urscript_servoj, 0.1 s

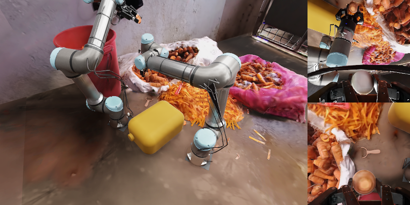R joints -14 -99 -87 -71 84 -19, 303 237 298, 14 19 -97, -99 -6 -16, 53. L joints 99 -103 67 -55 -148 89, 334 281 668, 15 -84 -53, 98 17 0, 48. Camera -554 -269 980, 63 32 -71, 45 -89 0
servoj([-0.2428, -1.7353, -1.5268, -1.2309, 1.4729, -0.3230]) # right
rq_move(101) # right
servoj([1.7316, -1.7993, 1.1753, -0.9677, -2.5848, 1.5488]) # left
rq_move(115) # left

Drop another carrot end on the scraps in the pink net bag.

servoj([-0.2502, -1.6264, -1.5158, -1.3403, 1.4141, -0.2016]) # right
rq_move(218) # right
rq_move(231) # left
